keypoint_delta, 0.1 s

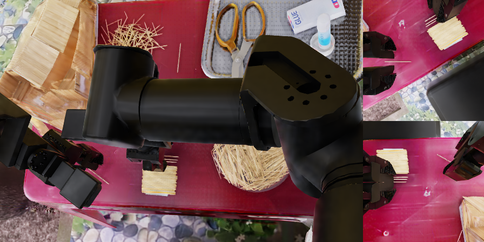R -274 856 199, -15 99 2, 13 0 99, 0. L -419 848 171, 1 100 0, -59 1 -81, 15. Camera 875, -25 93 28, 96 26 0

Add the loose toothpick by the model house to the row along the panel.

R500499501500500505499500496 L500502500498499496504499503
